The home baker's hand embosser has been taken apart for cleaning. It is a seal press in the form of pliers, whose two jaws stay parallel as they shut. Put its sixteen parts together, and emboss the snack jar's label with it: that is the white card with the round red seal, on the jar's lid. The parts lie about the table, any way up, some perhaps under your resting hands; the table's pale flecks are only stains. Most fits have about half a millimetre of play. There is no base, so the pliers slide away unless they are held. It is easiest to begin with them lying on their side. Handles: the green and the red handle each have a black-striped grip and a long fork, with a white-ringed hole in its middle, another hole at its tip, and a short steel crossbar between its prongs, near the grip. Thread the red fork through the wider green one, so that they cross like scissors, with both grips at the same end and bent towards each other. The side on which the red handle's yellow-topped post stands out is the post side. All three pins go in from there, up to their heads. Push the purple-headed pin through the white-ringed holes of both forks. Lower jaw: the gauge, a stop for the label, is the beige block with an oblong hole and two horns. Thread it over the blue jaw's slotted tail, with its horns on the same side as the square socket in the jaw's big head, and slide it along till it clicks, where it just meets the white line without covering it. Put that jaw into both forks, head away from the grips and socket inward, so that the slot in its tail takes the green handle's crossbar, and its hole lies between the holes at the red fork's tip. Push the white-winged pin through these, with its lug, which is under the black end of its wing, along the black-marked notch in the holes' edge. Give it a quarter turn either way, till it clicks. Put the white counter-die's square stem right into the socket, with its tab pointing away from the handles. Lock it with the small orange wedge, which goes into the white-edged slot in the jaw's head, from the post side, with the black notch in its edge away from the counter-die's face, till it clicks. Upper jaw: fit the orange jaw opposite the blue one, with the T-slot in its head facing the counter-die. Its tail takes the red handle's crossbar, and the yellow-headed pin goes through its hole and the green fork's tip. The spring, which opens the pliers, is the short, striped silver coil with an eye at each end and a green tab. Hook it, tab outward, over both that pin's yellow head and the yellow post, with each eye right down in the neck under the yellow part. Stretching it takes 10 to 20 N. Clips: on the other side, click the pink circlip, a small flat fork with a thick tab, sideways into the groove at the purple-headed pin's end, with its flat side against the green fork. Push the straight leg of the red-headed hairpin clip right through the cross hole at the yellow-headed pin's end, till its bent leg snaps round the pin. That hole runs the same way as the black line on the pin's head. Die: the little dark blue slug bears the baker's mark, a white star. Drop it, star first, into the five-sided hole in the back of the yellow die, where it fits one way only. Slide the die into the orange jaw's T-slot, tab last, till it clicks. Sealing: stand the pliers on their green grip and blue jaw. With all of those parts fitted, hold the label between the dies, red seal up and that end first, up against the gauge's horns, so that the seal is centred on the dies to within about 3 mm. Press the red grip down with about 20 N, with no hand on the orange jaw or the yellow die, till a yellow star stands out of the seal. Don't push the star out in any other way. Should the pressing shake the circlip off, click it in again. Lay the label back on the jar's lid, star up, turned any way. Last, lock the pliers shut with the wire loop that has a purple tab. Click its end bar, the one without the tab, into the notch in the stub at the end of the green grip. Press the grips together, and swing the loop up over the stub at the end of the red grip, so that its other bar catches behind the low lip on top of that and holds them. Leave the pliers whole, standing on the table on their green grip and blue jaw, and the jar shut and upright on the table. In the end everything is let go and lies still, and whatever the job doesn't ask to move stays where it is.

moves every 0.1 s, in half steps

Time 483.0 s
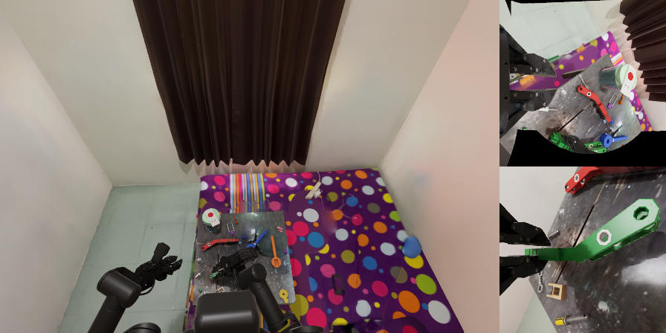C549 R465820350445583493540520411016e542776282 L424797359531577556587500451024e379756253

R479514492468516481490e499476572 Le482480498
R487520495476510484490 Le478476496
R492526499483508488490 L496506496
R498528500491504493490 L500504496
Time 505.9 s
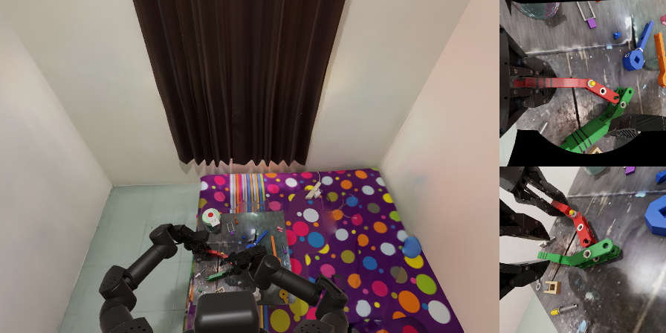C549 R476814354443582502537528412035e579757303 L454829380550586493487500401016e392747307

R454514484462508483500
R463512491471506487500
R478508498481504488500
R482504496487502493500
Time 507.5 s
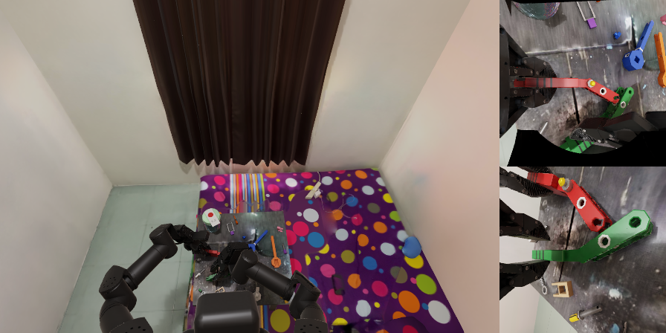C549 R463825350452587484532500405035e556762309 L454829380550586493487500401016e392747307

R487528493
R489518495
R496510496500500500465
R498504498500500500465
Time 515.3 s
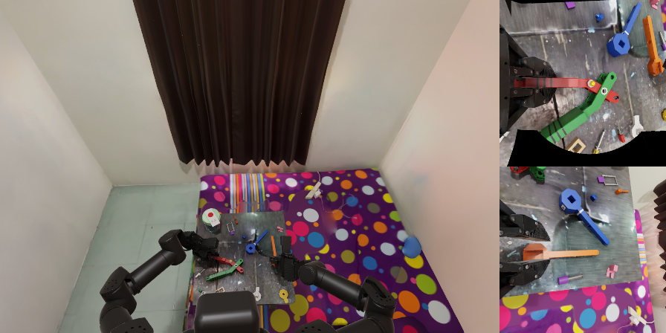C549 R541822374485586550599513507032e609730294 L465830371550586491484499401016e392749305

R574500517525472486500
R565504512519478486500
R545504508513486491500
R535504505509492493500
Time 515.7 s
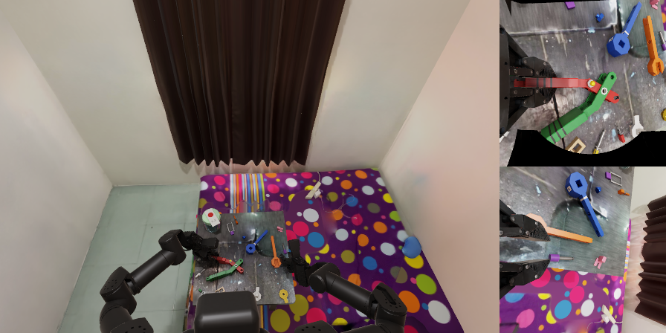C549 R554822378483578560596501526032e614725287 L465830371550586491484499401016e392749305

R516502501504496498500
R508502499
hold
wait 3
R499518516500504500500
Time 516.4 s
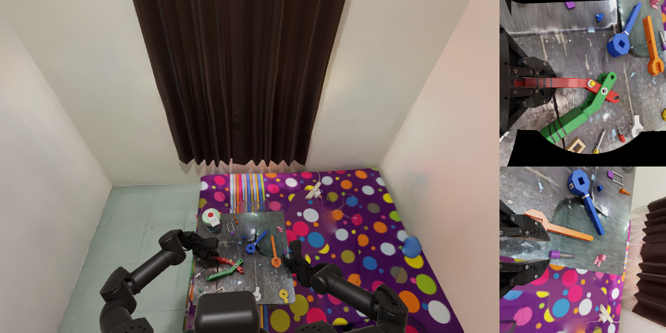C549 R556822378483578561596500527032e614724287 L465830371550586491484499401016e392749305

R497536530500508500500
R491538529
R492534523
R496524516
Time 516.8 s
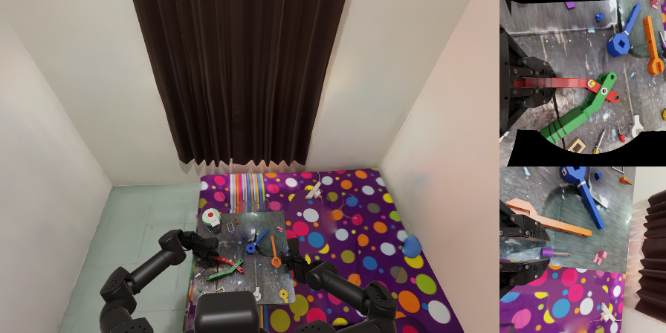C549 R555829384485578561597500524032e610730291 L465830371550586491484499401016e392749305

R495516511
R496508504500500500468
R498502500500500500467
R500500500500500500477
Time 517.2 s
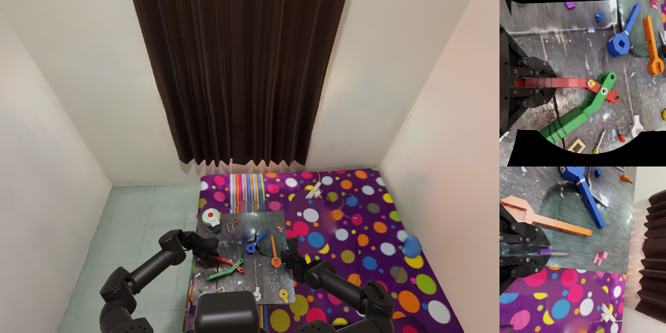C549 R555830385485578561597500524016e609731292 L465830371550586491484499401016e392749305

R500500500500500500485
R500500500500500500485
R500500500500500500485
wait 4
R496470498
R494440497498502502490
R478410500489514509490
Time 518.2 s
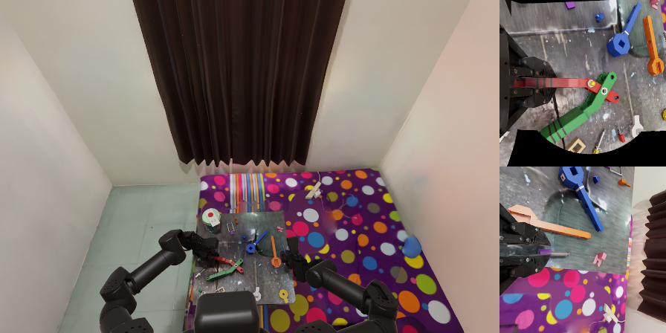C549 R554825382485580558598503520016e610728292 L465830371550586491484499401016e392749305

R462400500481524516490
R444392501478528520490
R443398495474530523490
R435418496472532525490
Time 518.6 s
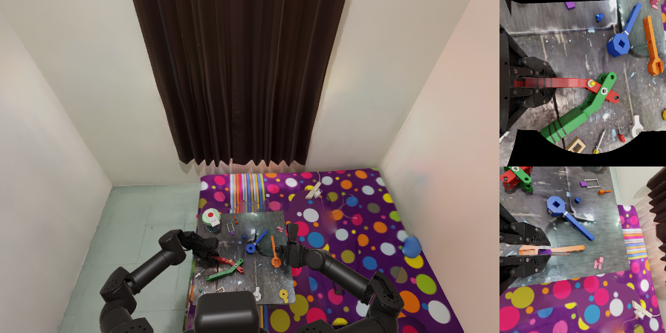C549 R544806379484589543598520495016e610724296 L465830371550586491484499401016e392749305

R437440494470534523490e477520530
R435460490468534525490e473530529
R432474486466536527490
R434486482464538525490
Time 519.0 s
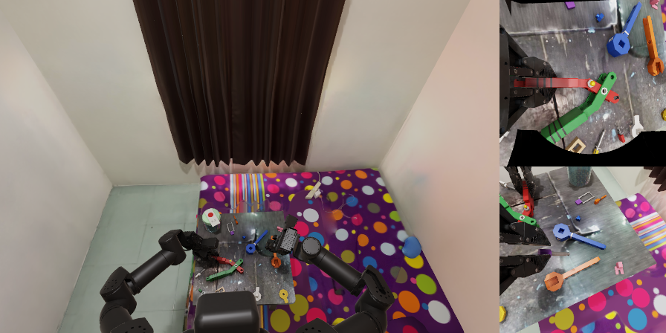C549 R532799376478594527589531467016e605728301 L465830371550586491484499401016e392749305

R432490482464538525490
R434496482464538525490
R434498482464538527490
R434502480464538527490
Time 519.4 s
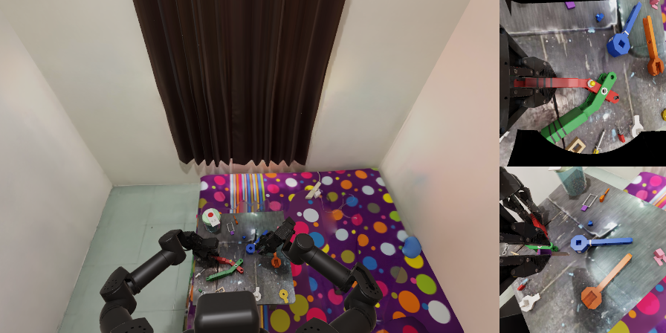C549 R516798372462592508565532431016e598735305 L465830371550586491484499401016e392749305

R436506478464538525490
R434508478462538526490e457566494
R434510480462538526490e451578487
R434514478464536527490
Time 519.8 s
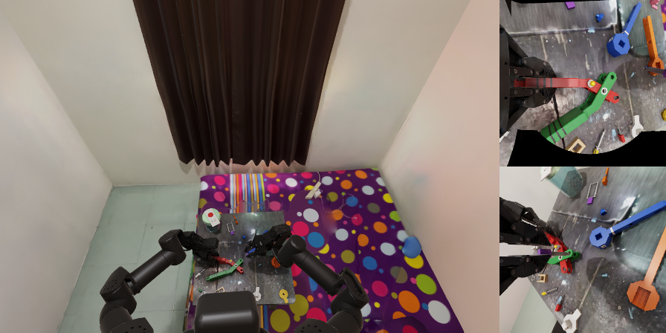C549 R503800367446584496537520409016e590747305 L465830371550586491484499401016e392749305

R440514477466534525490
R446514483470532523490e451564472
R450516485472528521490e445568467
R462526485479520516490
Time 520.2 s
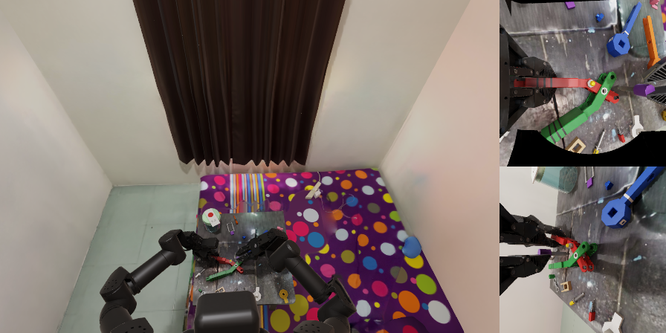C549 R492803364433574493515504401016e581758300 L465830371550586491484499401016e392749305

R477534490487512509490
R489528495492508505490e466534475
R492518497494506505490e461536473
R492506497496504504490
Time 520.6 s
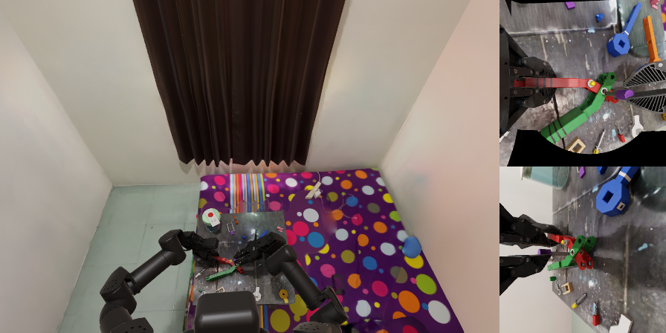C549 R490808363430571493509499400016e576764296 L465830371550586491484499401016e392749305

hold
hold
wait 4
R500506502502500502490
R502510504506500501490
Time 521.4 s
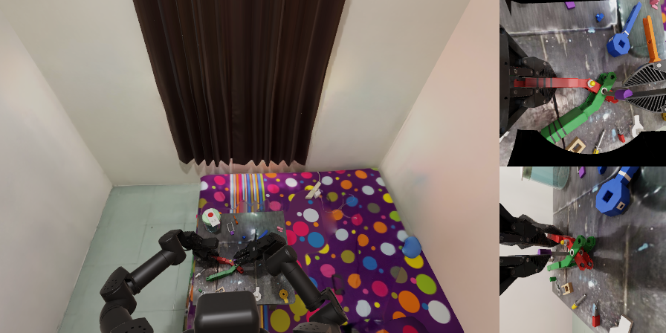C549 R489809363429570494509501400016e575765295 L465830371550586491484499401016e392749305

R504510504
R506512501e480518484
R504514502e474520484
R496516498
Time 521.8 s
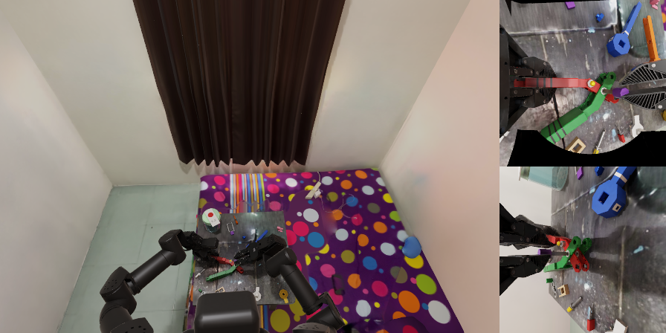C549 R490811364429570495509502400016e573767293 L465830371550586491484499401016e392749305

R500510500
hold
hold
hold
R500510500
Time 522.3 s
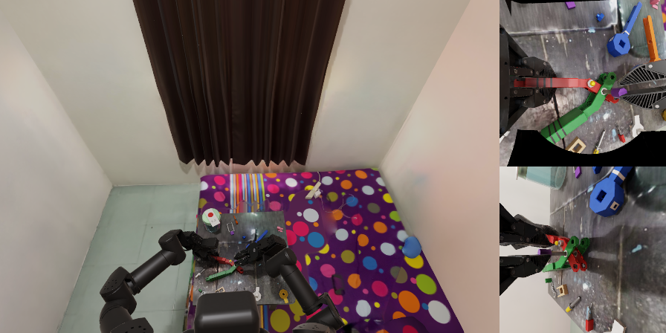C549 R490812364429570495509502400016e572767292 L465830371550586491484499401016e392749305

R500518500
R500520500
R500514500
R500512498
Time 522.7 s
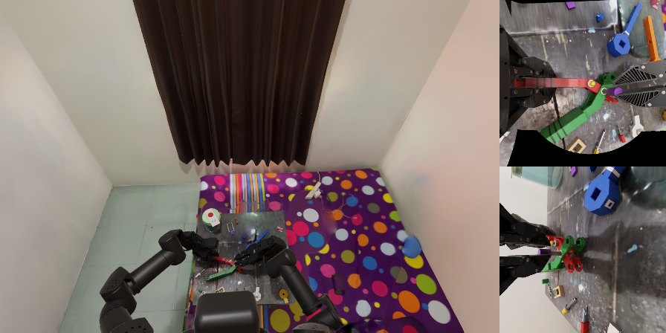C549 R490815364429570495509502400016e572768292 L465830371550586491484499401016e392749305

R500514498e487508493
R500516500e487508491
R500514500
R500508500
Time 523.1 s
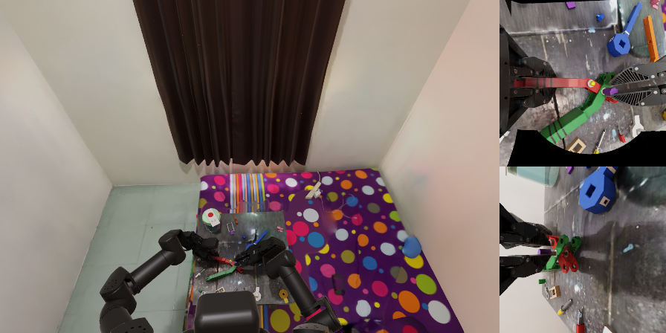C549 R490817363429570495509502400016e570769291 L465830371550586491484499401016e392749305

R500504500
hold
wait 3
R500506500
R500512500
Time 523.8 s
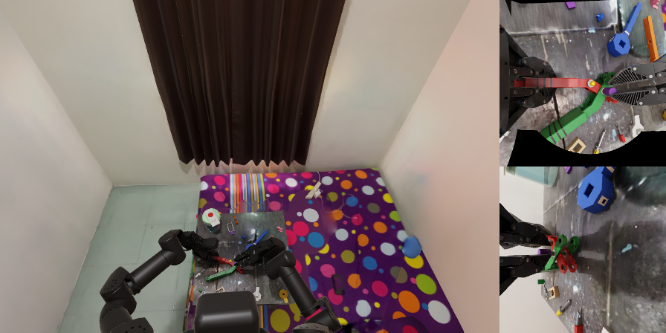C549 R490818364429570495509502400016e570769291 L465830371550586491484499401016e392749305

R500514500
R500508500
hold
hold
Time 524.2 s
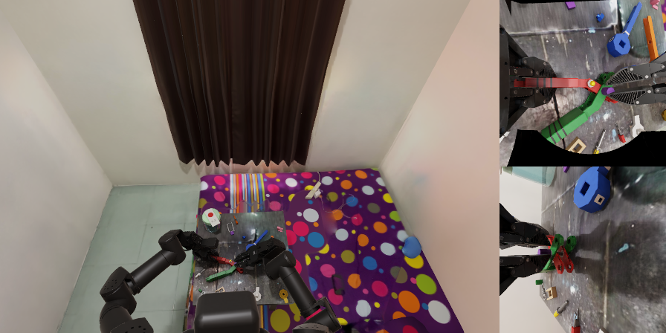C549 R490820364429570495509502400016e570769291 L465830371550586491484499401016e392749305

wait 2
R500502500500500500514 L500500500500502500514
R500500500500500500508 L500500500500502500510
R500500500500500500506 L500500500500500500508
hold
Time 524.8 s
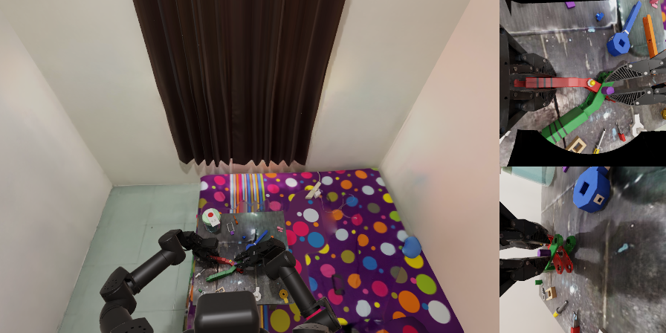C549 R490820364429570495509502400023e570769291 L465830371550586491484499401025e392749305

hold
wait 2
R520480500
R540460502
R553460505510492495500
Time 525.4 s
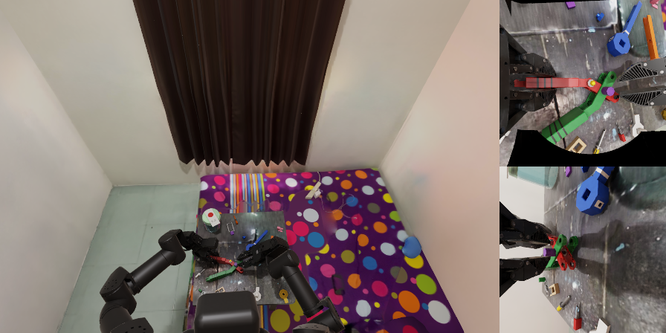C549 R495815363430571494511503401023e573768290 L465830371550586491484499401025e392749305

R549468504517484490500
R544478500525476488500
R542482502529472485500
R544488498531468483500
